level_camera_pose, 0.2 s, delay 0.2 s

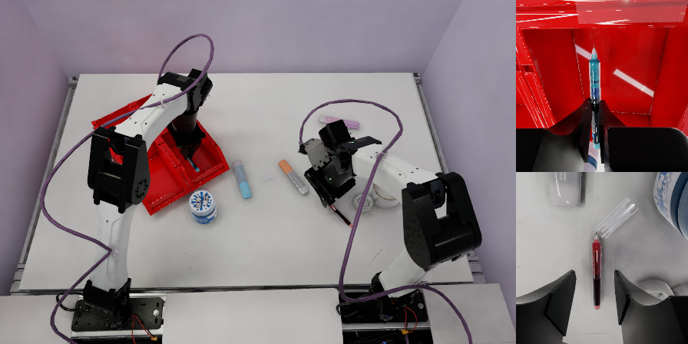R 194 916 460, -17 97 19, 76 1 65, 39. L -189 894 582, -25 96 12, 83 15 54, 9. Camera 953, 1 86 51, 100 -1 0
R549729365483597519576501565039 L453724395475596512583515554009

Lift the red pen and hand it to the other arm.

R548735365484597518578501563038 L455728399479596518582507556000
